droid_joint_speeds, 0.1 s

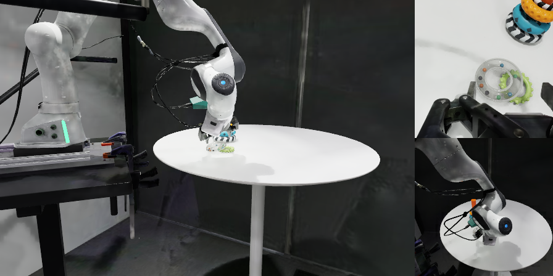R joints -17 38 -8 -116 68 119 10, 541 -75 61, 22 73 -65, 97 -7 25, 88. Camera 119 -1203 345, 31 92 -23, 95 -32 0

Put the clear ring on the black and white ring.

[0.02, 0.10, 0.05, 0.03, 0.09, 0.07, -0.06, 0.00]
